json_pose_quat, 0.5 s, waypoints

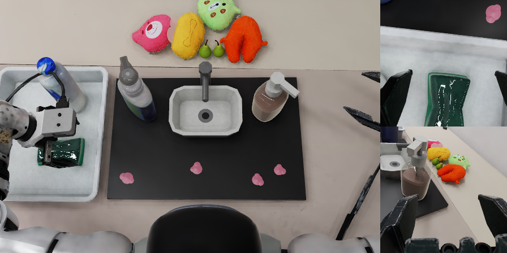R 306 -261 168, 54 78 -30, 83 -47 29, 63. L 241 269 72, 2 -52 -85, -100 -9 3, 80. Camera 3 3 849, 33 4 -94, 2 -100 -4
{"right": {"position": [0.306, -0.261, 0.168], "rotation": [0.189, -0.646, -0.481, -0.561], "gripper": 0.063}, "left": {"position": [0.241, 0.269, 0.072], "rotation": [0.193, 0.713, -0.647, 0.189], "gripper": 0.080}}

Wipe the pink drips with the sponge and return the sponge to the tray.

{"left": {"position": [0.235, 0.333, 0.065], "rotation": [0.151, 0.730, -0.649, 0.152], "gripper": 0.082}}
